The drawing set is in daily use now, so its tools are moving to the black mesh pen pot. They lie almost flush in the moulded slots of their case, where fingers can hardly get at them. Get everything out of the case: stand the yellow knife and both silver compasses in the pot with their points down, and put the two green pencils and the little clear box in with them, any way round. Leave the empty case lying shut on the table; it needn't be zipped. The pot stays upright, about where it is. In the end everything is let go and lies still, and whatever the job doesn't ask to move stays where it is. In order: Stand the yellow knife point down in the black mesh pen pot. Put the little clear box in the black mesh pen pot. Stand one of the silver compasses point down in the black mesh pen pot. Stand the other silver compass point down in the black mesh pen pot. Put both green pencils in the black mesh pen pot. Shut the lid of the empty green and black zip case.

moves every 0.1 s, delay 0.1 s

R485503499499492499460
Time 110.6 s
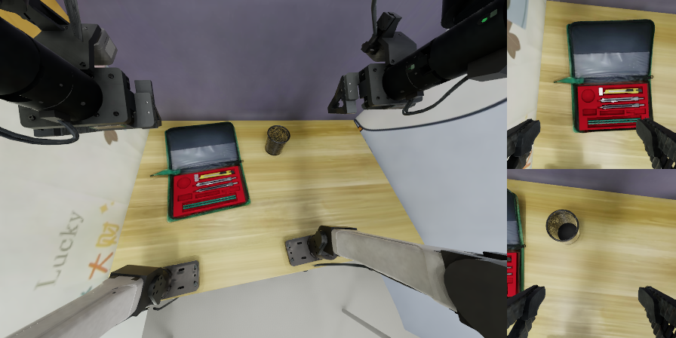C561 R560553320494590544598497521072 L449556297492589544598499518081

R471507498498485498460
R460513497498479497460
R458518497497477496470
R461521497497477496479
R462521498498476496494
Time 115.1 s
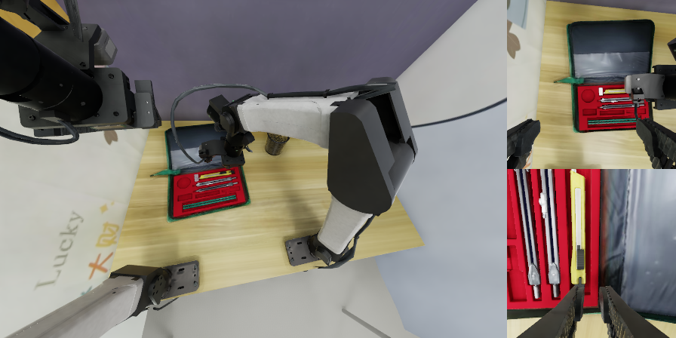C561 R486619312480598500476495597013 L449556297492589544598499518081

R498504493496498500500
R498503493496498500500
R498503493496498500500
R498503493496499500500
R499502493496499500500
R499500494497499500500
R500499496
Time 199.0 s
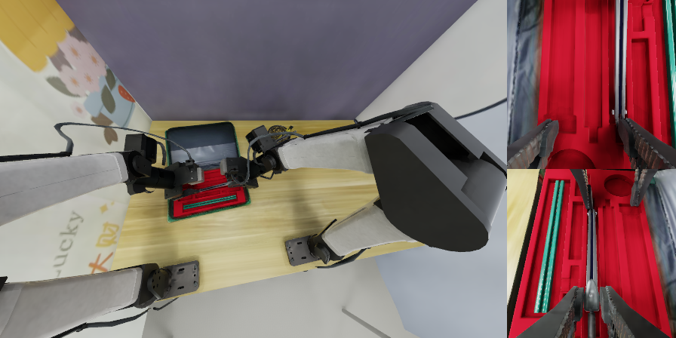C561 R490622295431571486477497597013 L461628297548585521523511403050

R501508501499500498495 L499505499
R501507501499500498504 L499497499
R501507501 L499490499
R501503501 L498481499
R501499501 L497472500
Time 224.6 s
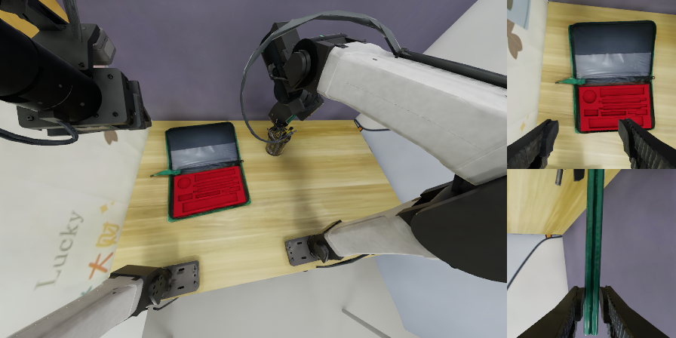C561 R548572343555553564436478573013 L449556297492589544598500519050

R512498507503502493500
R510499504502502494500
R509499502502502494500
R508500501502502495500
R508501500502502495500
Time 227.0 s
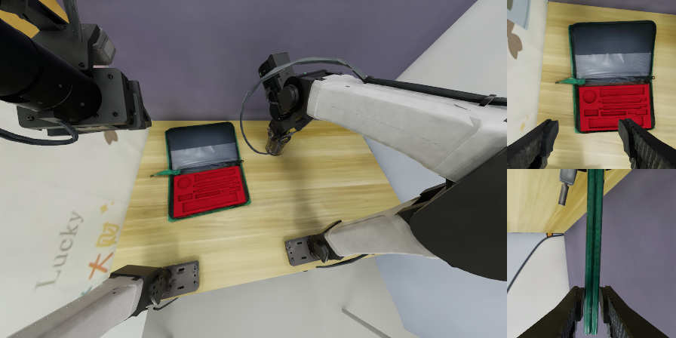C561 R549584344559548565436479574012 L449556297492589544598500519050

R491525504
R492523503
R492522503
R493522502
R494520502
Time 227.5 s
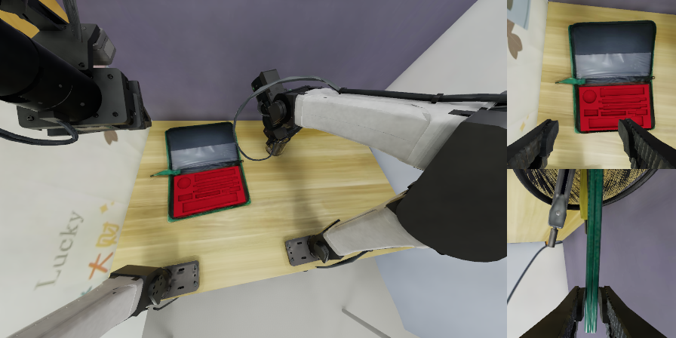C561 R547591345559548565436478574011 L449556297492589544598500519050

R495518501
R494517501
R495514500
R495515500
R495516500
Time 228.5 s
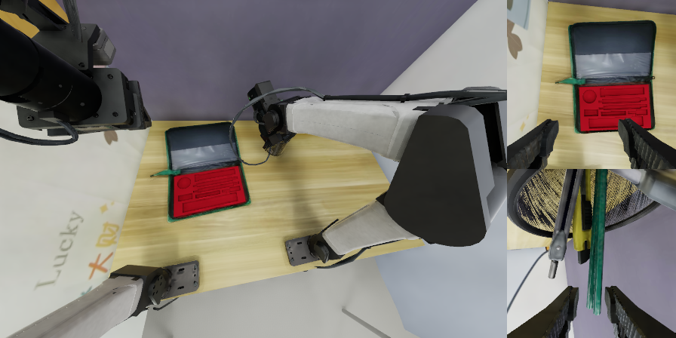C561 R546596345559548565436478574023 L449556297492589544598500519050

R496508500
R496507500
R497506500
R498505500
R499502500
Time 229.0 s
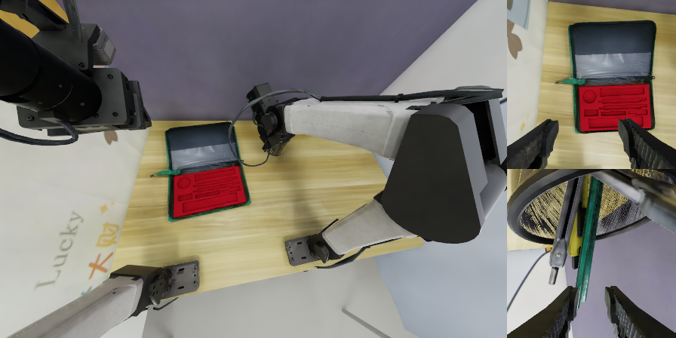C561 R545598345559548565436479574023 L449556297492589544598500519050

hold
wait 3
R494493495
R489485489500501501500
R485478487501502505515
R485472489503505508515
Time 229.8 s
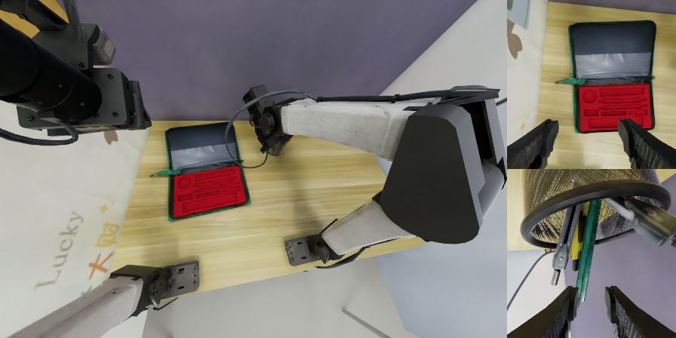C561 R541597343557549565435480573029 L449556297492589544598500519050

R488472493504508514540
R489476495505510518534
R487483497504511522523
R485489498504511525507
R482494500503511526500
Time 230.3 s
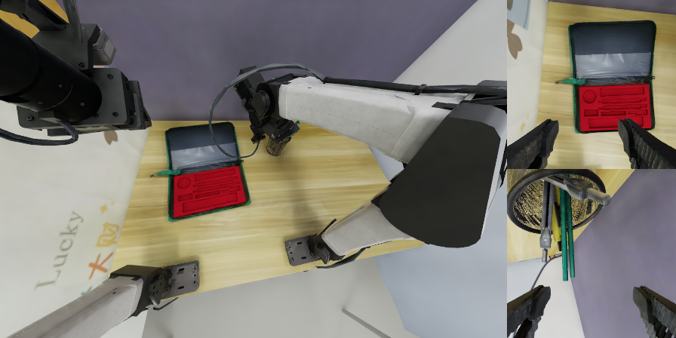C561 R535587343553556564448462576075 L449556297492589544598500519050

R480498501503511527500
R478500503503512527500
R478501504503512528500
R477501505504512528500
R477501505504512529500
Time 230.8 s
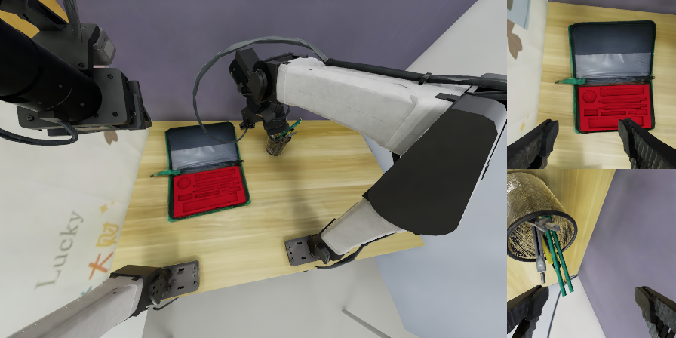C561 R527587345543567560472446580075 L449556297492589544598500519050

R476501506505512529500
R476501507505512529500
R475501509506512530500
R474500511507512530500
R472499512508512531500
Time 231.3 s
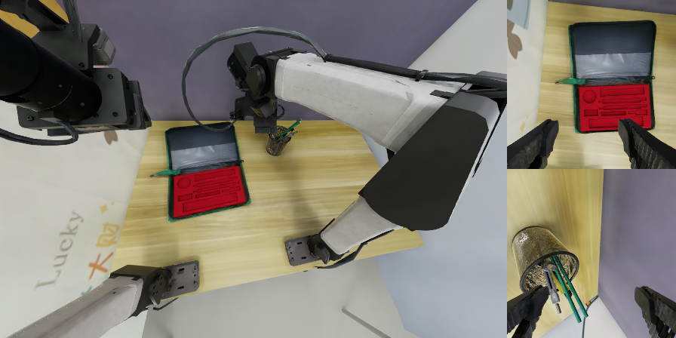C561 R520589346529576558500439579075 L449556297492589544598500519050

R472500513508512531500
R473502513507512531500
R474505512506512531500
R475507511505512531500
R475506512505513531500
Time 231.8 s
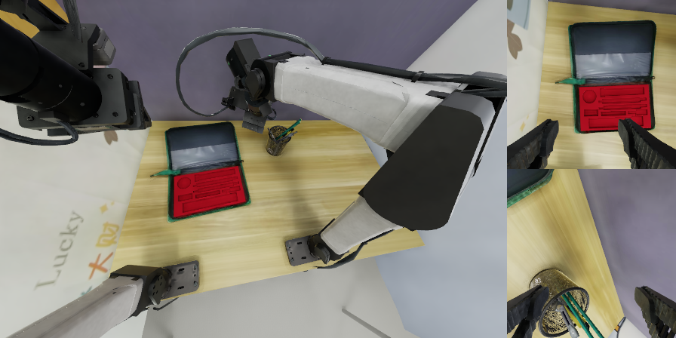C561 R511591349513578561530439573075 L449556297492589544598500519050

R475506513503513532500
R475505514502513532500
R475508513499512532500
R475509512497512531500
R475510511495511531500
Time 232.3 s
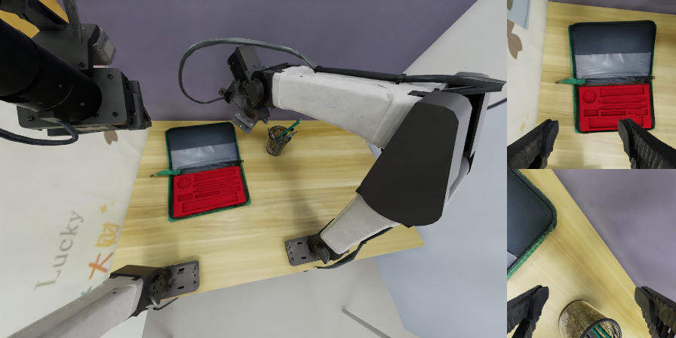C561 R503595352497580559558453567075 L449556297492589544598500519050

R475510510495511531500
R476510510494510532500
R476511509494510532500
R476511509494510532500
R476511508494510531500
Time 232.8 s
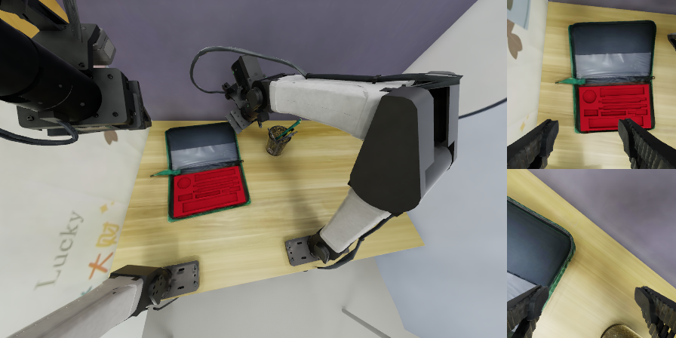C561 R497601354480582554577480561075 L449556297492589544598500519050

R477511508494509532500
R478510508494509532500
R481510508494510532500
R481509508495510532500
R482508507495509532500
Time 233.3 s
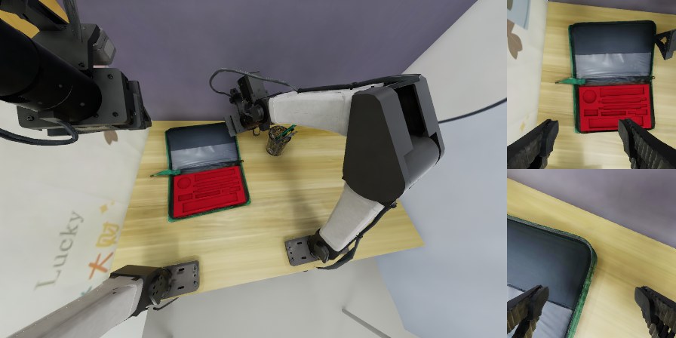C561 R493611354460578548586514549075 L449556297492589544598500519050

R483507507496509533500
R486507506496509533500
R487506506497508532500
R488498507499506526500
R489493508501504521500
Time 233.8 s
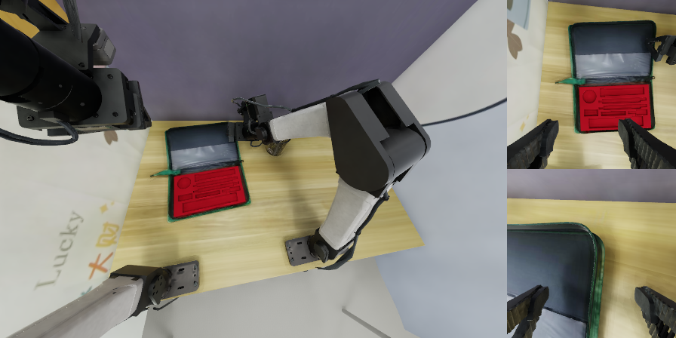C561 R492621353446571546584541536075 L449556297492589544598500519050

R491490508503503518500
R494492506503502516500
R496497504501502513500
R497497504501501512500
R496496505502501511500
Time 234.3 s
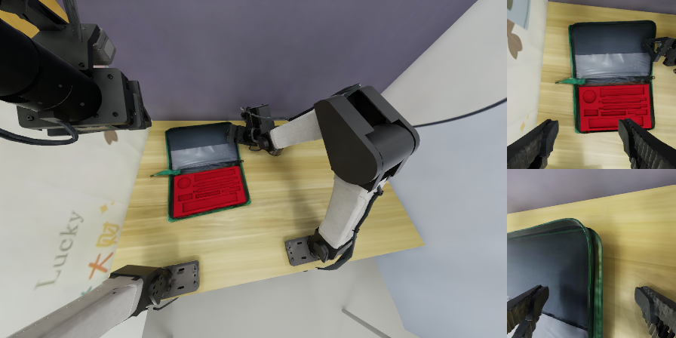C561 R491623353440564548580552531075 L449556297492589544598500519050

R497496504502501511500
R498497503502501510500
R498495503502500509500
R498495503501499507500
R498495503501499505500
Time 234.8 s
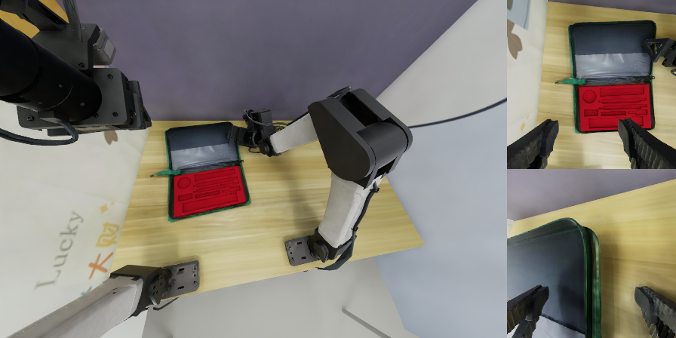C561 R491623353436559550576557530075 L449556297492589544598500519050

R498496502501499504500
R499496502501499504500
R499496502501499504500
R499496501501499503500
R499497501
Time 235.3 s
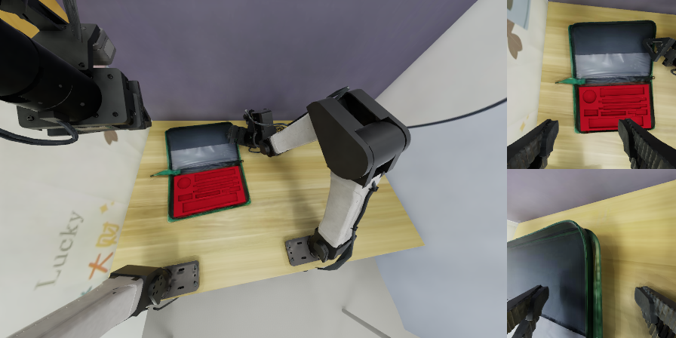C561 R491623353435558549575559530075 L449556297492589544598500519050

R499497501
R499497501
hold
hold
hold
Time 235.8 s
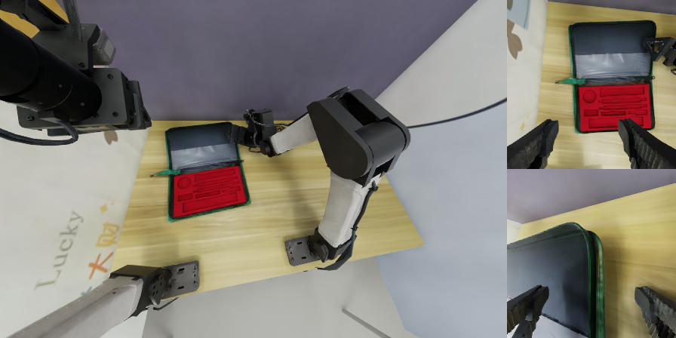C561 R490622353434556549574560531075 L449556297492589544598500519050

R493500499
R485500498
R481499497
R479498497501499500500
R485491497505496501495
R492486497508493501495
R496479494513487502493
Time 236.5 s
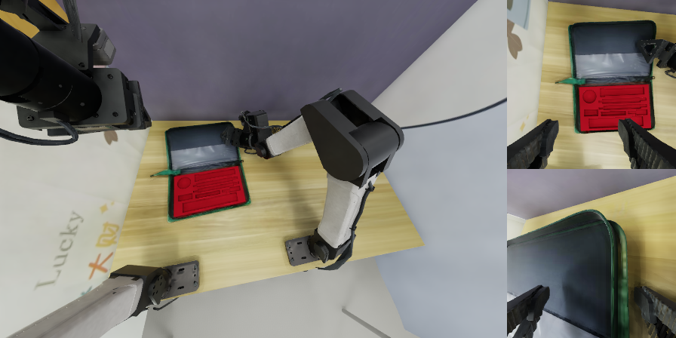C561 R485622351432555548572560534071 L449556297492589544598500519050

R498475488517482501493
R500470487520480500500
R499462487523479500500
R496456487525478500500
R495456486526477499500
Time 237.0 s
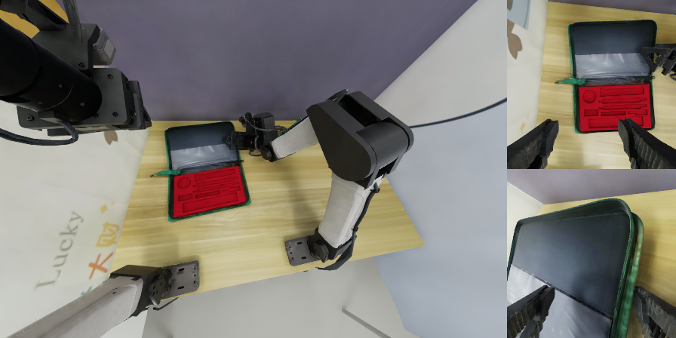C561 R487618345423549541563551559065 L449556297492589544598500519050

R494455486526476499500
R494455487525475499500
R496456486523475499495
R497457486522474499495
R497455486522474501493
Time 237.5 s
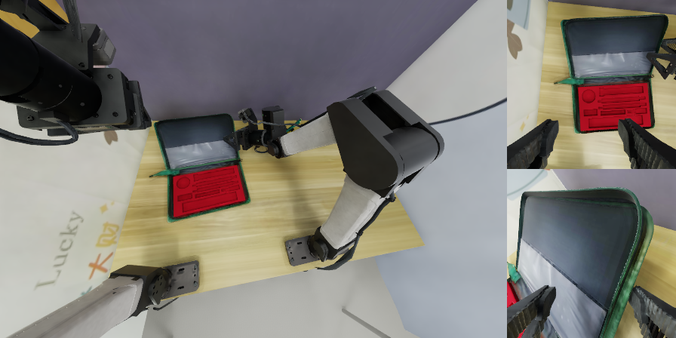C561 R488609342415543531548536580060 L449556297492589544598500519050

R497454485523473502493
R496462486518479503494
R495471489512486503500
R494478491508491502500
R495480494505494502500
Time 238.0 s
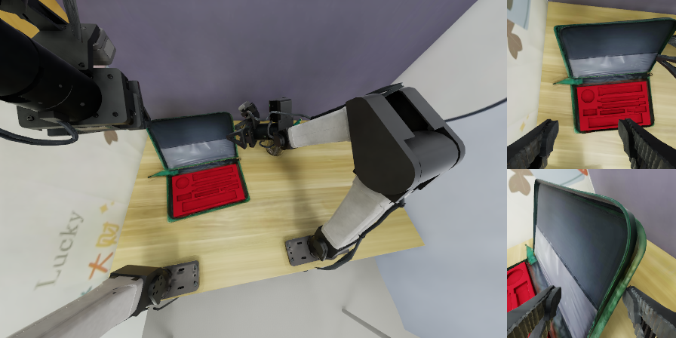C561 R489603339410538521531522593053 L449556297492589544598500519050

R495480495504495502500
R495480495504495502500
R495482497504496502500
R496487499503497502500
R497494499
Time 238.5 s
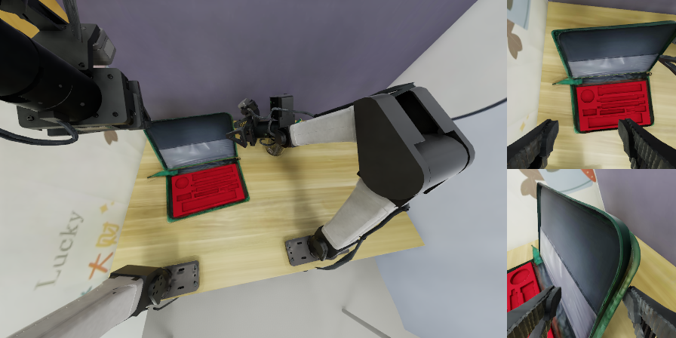C561 R489598338408535519527519595053 L449556297492589544598500519050

hold
R499502499
R499502499
R499502499
R499502500
R500502500
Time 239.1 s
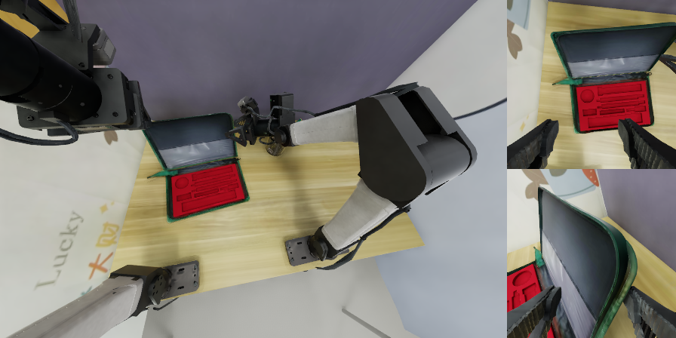C561 R488597338408535518526519595053 L449556297492589544598500519050

R501502501
R501502501
R501502501
hold
R501502501
hold
R501502501
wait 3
R500495498503494500495
R500489495507486500495
R500484489512482499493
R501484483515480499494
R507490472517486496493
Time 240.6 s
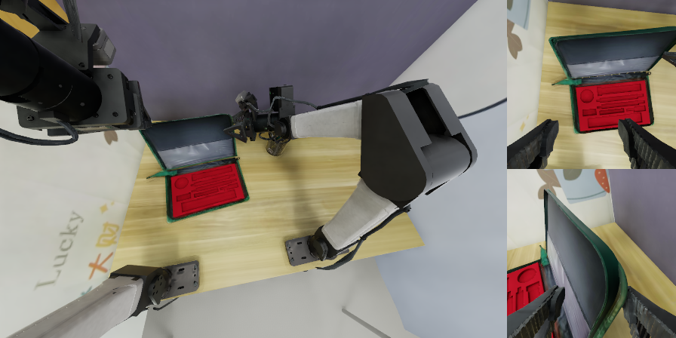C561 R487593337406534509513509599044 L449556297492589544598500519050

R510489465520490494493
R514487462524495493493
R517490464526498493495
R517499467526500491500
R517504470526501491500
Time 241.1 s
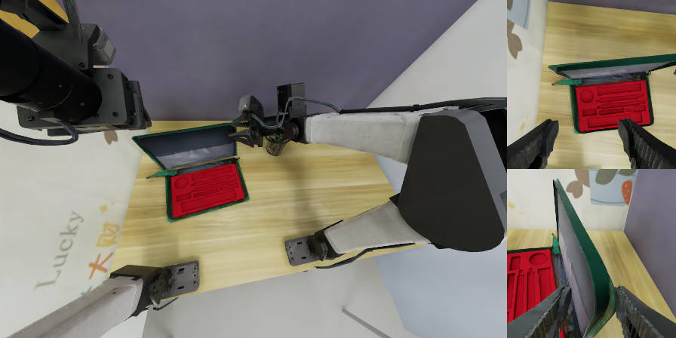C561 R492587323408536512505481598035 L449556297492589544598500519050

R515508468525501489500
R514511465524501488500
R510510476518501490500
R510516477516500488500
R511523475515500485500
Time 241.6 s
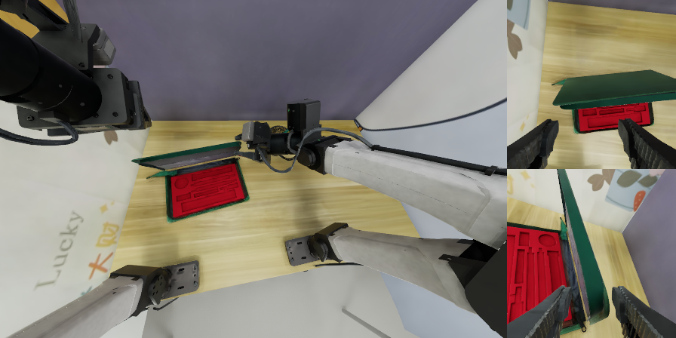C561 R496587310411540521500454589035 L449556297492589544598500519050

R513531468516498481495
R515534467518497480495
R515538472517494479500
R515543473515492478500
R513546477513490477508
